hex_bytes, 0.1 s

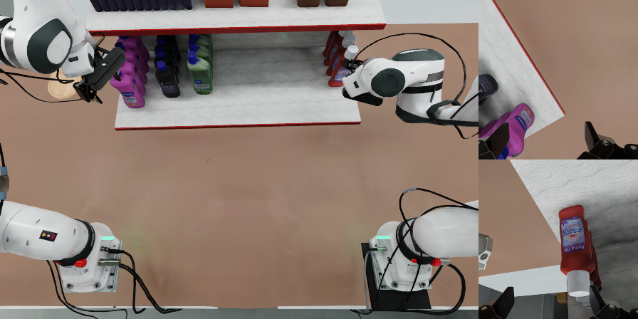R 426 799 658, 20 68 71, -96 -1 28, 88. L -400 735 512, 0 100 0, -49 0 -87, 88. Camera 1044, 0 93 36, 100 0 0

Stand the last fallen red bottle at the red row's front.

8047F57F280580A819010800800800800800800016
